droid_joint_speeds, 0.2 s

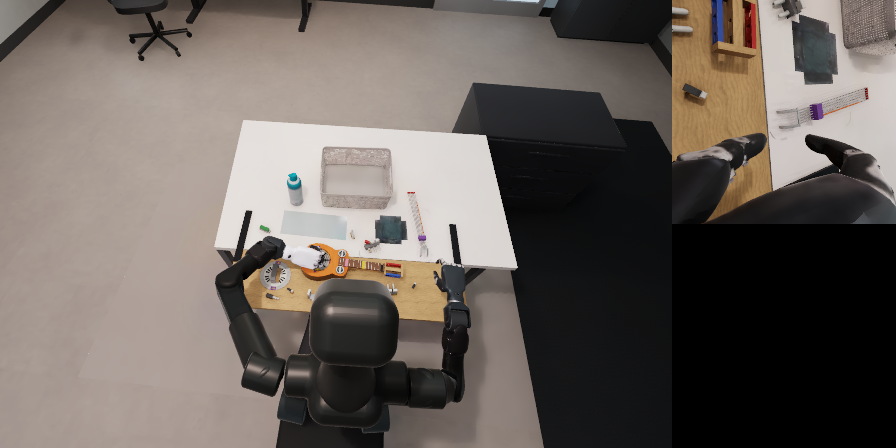R joints -7 -29 -19 -30 -54 2 35, 426 -321 175, 61 33 -72, 77 -6 63, 28, tips -17 94 167, -16 146 178, -33 104 137, -39 104 115, -53 104 115. L joints -63 42 -79 31 100 -16 67, 476 134 68, 44 -24 -86, -56 -83 -6, 39, tips 42 104 149, 42 168 146, 50 116 106, 63 116 91, 86 113 82. Camera -88 29 1286, 52 3 -86, 8 -100 2

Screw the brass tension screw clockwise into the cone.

[0.00, 0.00, 0.00, 0.00, 0.00, 0.00, 0.00, 0.51, 0.000, 0.000, 0.000, 0.000, 0.000, 0.000, 0.000, 0.000, 0.000, 0.000, 0.000, 0.000, 0.000, 0.000, 0.000, 0.01, 0.00, 0.00, 0.02, 0.01, 0.01, 0.00, 0.25, 0.000, 0.000, 0.000, 0.000, 0.005, 0.000, 0.000, 0.000, 0.000, 0.000, 0.000, 0.000, 0.000, 0.000, 0.000]
